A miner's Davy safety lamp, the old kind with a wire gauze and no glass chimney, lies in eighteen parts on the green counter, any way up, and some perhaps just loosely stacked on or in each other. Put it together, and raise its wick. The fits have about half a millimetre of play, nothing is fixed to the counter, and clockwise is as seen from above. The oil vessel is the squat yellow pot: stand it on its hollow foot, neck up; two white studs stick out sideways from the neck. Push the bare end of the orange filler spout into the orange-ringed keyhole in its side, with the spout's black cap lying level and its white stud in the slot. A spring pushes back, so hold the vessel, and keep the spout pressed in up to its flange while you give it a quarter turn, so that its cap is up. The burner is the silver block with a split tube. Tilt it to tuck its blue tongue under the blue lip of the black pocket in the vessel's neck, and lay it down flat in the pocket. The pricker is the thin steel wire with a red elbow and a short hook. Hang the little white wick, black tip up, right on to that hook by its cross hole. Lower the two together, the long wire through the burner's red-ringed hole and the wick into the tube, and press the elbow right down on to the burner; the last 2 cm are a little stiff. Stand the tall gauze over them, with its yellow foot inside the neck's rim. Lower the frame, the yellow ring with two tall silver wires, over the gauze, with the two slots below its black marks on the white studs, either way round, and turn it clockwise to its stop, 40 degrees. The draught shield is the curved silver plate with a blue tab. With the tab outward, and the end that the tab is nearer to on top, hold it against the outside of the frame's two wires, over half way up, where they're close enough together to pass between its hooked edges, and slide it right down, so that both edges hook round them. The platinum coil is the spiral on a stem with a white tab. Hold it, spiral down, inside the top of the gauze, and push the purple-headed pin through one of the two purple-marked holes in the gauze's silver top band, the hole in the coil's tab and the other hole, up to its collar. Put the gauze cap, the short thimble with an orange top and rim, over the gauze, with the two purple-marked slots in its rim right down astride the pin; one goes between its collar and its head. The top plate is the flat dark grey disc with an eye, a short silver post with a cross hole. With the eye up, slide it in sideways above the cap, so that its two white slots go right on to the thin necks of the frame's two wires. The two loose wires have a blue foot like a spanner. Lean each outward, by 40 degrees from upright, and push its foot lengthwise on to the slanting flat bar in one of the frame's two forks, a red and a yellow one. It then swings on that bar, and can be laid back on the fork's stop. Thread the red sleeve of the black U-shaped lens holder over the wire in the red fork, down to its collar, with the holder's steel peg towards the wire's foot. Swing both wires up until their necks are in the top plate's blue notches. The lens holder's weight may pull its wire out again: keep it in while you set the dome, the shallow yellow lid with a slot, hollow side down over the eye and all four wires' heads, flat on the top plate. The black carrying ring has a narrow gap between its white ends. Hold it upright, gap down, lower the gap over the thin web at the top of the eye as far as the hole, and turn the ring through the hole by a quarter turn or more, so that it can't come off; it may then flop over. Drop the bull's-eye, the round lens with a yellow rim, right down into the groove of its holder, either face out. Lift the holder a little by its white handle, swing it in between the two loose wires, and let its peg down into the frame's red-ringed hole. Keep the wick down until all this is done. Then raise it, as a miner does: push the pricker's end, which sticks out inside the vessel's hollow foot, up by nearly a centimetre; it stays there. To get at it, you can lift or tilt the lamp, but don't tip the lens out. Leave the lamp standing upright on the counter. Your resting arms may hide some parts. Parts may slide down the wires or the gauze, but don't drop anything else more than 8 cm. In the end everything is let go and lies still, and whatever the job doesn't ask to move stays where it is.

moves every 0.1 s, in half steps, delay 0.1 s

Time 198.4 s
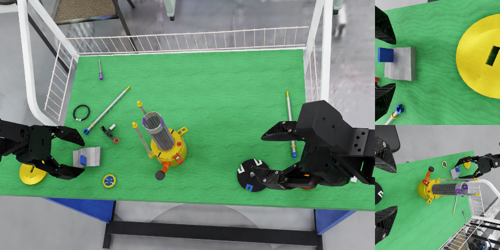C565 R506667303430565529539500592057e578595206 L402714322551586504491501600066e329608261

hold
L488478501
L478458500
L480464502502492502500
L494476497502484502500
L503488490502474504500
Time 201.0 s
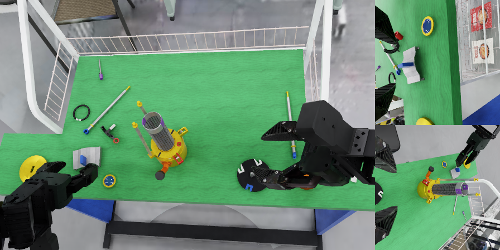C565 R506667303430565529539500592057e578595206 L401703316498573568400495502066e327619250

L498500480509472489500
L501502484507482491500
L501504488502492498500
L500502496
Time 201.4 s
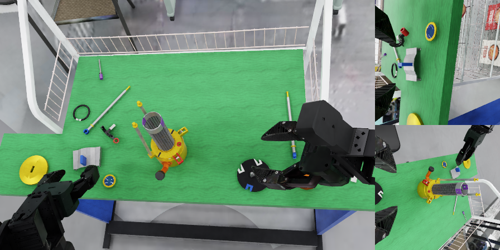C565 R506667303430565529539500592057e578595206 L401703314493571570400499491066e328623250

hold
hold
hold
L499512508500500500460
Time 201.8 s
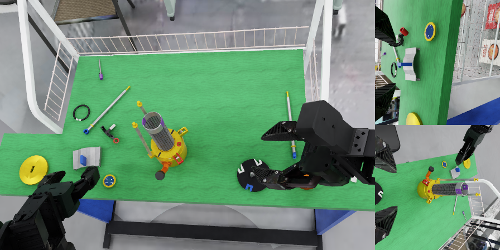C565 R506667303430565529539500592057e578595206 L401703314493571570400499491066e329624251

L497522516500500500460
L494522519500500500460
L495516514500500500477
L497512512500500500490
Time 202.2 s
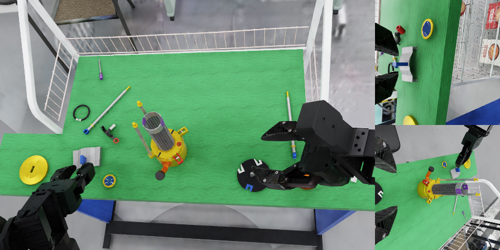C565 R506667303430565529539500592057e578595206 L401707317493571570400499491022e329624251

L499512512
L497510512
L497510512
L499510512
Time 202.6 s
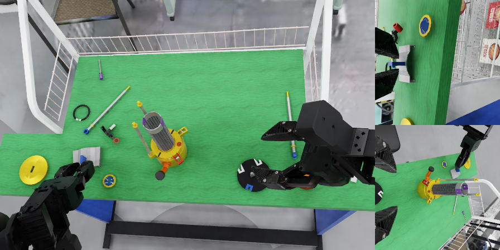C565 R506667303430565529539500592057e578595206 L400709319493571570400499491020e330625252

L499506508
L498502504
hold
hold
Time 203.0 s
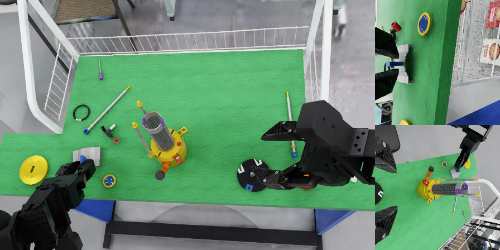C565 R506667303430565529539500592057e578595206 L400710320493571570400500491020e330626252

hold
L500500502500500500480
L500500502500500500480
L500500500500500500487
L500500500500500500494
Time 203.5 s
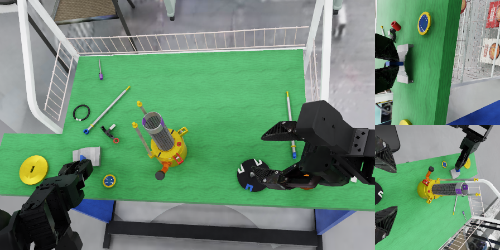C565 R506667303430565529539500592057e578595206 L400710320493571570400500491007e330625252

L500500500500500500494
L500500500500500500494
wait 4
L500484500
L500468500
L502454504
L504450502
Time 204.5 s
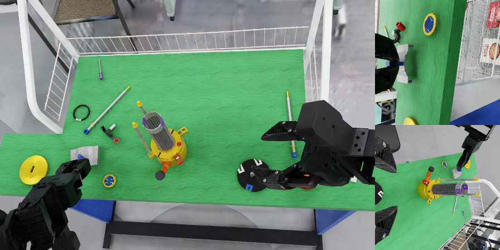C565 R506667303430565529539500592057e578595206 L400705320493571570400499491007e329623252

L502468502
L502488502
hold
hold
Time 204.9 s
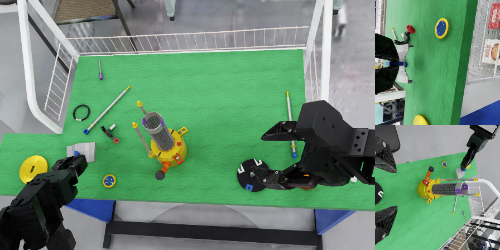C565 R506667303430565529539500592057e578595206 L400702320493572569401500490007e329621253

hold
L515494507493496493493
L529490514487492485493
L542478525484490479493
L544478526478486476493
L543474529478484474493
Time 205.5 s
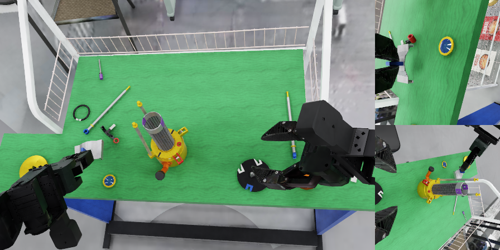C565 R506667303430565529539500592057e578595206 L408700322499581558402511482007e330621256

L538474527480484476493
L530476522478484478493
L528476520478484476493
L524474520480482478493
